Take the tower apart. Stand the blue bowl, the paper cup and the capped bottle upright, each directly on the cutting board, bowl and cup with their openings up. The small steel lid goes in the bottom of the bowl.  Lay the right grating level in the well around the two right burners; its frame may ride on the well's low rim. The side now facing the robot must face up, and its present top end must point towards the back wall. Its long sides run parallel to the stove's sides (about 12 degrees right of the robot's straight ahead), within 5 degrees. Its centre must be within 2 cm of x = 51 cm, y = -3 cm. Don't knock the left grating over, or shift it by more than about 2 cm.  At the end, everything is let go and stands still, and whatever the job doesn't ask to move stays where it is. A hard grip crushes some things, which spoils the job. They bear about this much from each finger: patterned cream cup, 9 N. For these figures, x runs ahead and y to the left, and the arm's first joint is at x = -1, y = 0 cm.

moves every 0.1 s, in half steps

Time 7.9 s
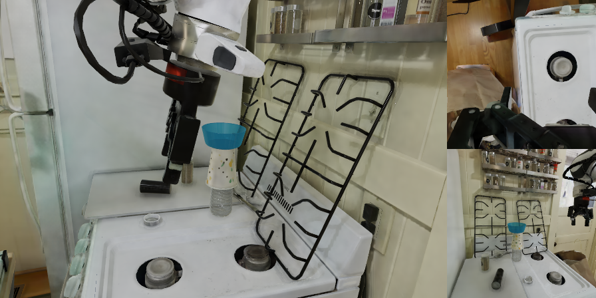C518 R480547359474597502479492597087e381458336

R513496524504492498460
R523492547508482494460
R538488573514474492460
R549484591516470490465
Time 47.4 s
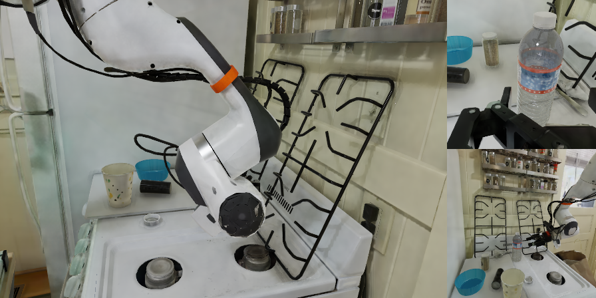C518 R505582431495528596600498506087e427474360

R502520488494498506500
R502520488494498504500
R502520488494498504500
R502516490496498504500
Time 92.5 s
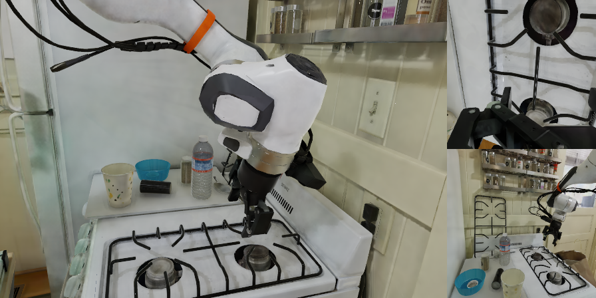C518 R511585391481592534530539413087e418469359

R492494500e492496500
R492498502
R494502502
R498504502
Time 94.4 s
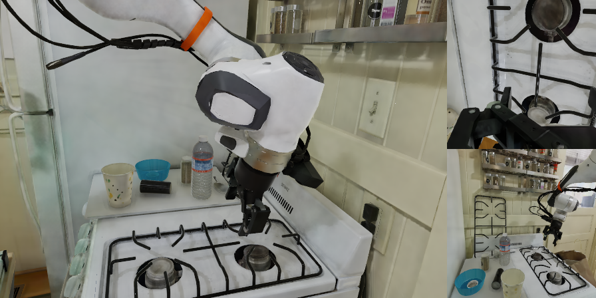C518 R510585391480592535530539413087e417468359

R504502500
hold
hold
hold
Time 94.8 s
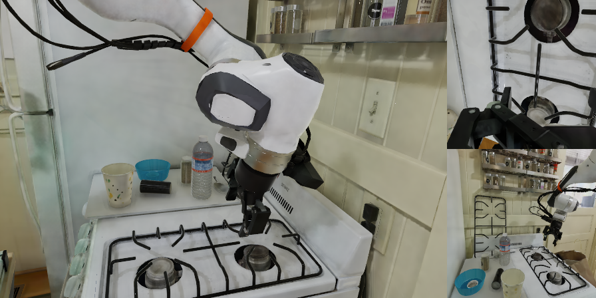C518 R510585390481592535529539413087e417468359

hold
hold
hold
hold
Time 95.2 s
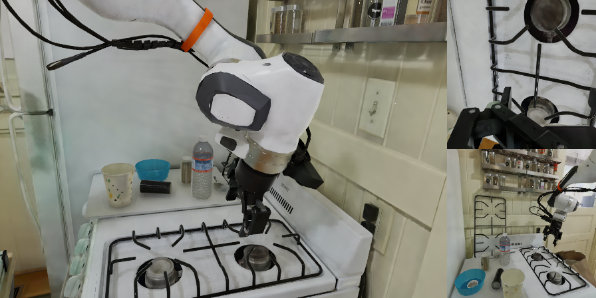C518 R510585390481592535529539413087e417468359

done
